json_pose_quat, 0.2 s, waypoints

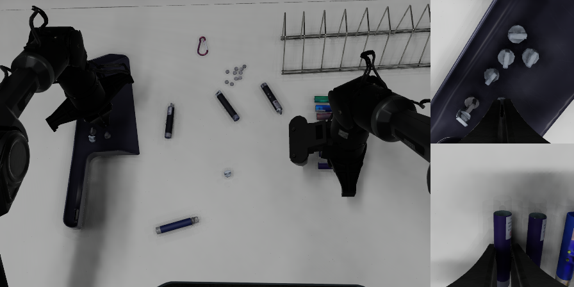R 344 -159 16, -2 -3 -100, 100 -1 -2, 12. L 428 273 27, -4 -2 -100, 60 -80 -1, 2. Camera 0 -18 863, 41 8 -91, 3 -100 -8
{"right": {"position": [0.344, -0.159, 0.016], "rotation": [0.004, 0.710, 0.704, -0.016], "gripper": 0.012}, "left": {"position": [0.428, 0.273, 0.027], "rotation": [0.002, 0.948, 0.318, -0.024], "gripper": 0.002}}

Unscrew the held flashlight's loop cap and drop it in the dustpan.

{"right": {"position": [0.344, -0.168, 0.011], "rotation": [0.009, 0.713, 0.701, -0.022], "gripper": 0.027}, "left": {"position": [0.430, 0.278, 0.022], "rotation": [-0.003, 0.949, 0.315, -0.013], "gripper": 0.000}}
